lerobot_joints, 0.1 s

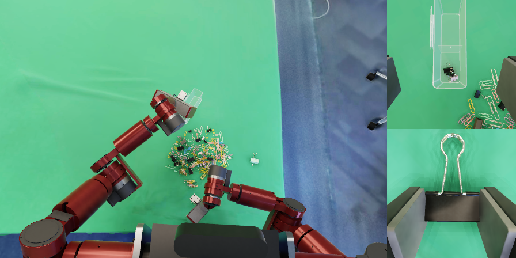R joints 142 -121 16 59 -141 93 31, 217 28 19, 9 11 -99, 76 -64 0, 36. L joints -138 -107 138 -61 -14 78 -24, 603 121 141, 43 -23 -87, -46 -89 1, 70. Camera 7 46 1262, 40 2 -92, 5 -100 0
{"right_j1.pos": 142.2, "right_j2.pos": -121.0, "right_j3.pos": 15.5, "right_j4.pos": 59.2, "right_j5.pos": -140.5, "right_j6.pos": 93.2, "right_j7.pos": 30.9, "right_grip.pos": 46, "left_j1.pos": -137.7, "left_j2.pos": -107.0, "left_j3.pos": 137.6, "left_j4.pos": -61.0, "left_j5.pos": -13.5, "left_j6.pos": 77.8, "left_j7.pos": -24.1, "left_grip.pos": 90}

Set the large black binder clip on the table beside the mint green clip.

{"right_j1.pos": 143.1, "right_j2.pos": -121.3, "right_j3.pos": 16.2, "right_j4.pos": 59.8, "right_j5.pos": -140.1, "right_j6.pos": 94.5, "right_j7.pos": 31.1, "right_grip.pos": 37, "left_j1.pos": -137.7, "left_j2.pos": -107.0, "left_j3.pos": 137.6, "left_j4.pos": -61.0, "left_j5.pos": -13.5, "left_j6.pos": 77.8, "left_j7.pos": -24.1, "left_grip.pos": 89}
